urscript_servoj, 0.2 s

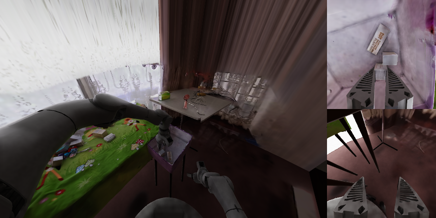R joints -68 1 0 -101 -1 -53 1, 431 -227 -257, 50 1 -87, 0 -100 -1, 119. L joints -37 12 122 -72 -2 7 -58, 557 50 -71, 13 9 -99, -56 83 0, 39. Base. Camera 40 25 598, 87 1 -50, 0 -100 -1
servoj([-1.1815, 0.0115, 0.0050, -1.7644, -0.0095, -0.9323, 0.0090]) # right
rq_move(2) # right
servoj([-0.6430, 0.2075, 2.1376, -1.2493, -0.0292, 0.1210, -1.0200]) # left
rq_move(172) # left
set_base([0.000, 0.000, 0.0000])

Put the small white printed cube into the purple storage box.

servoj([-0.6424, 0.2081, 2.1376, -1.2481, -0.0292, 0.1160, -1.0140]) # left
rq_move(87) # left
set_base([0.000, 0.000, 0.0005])
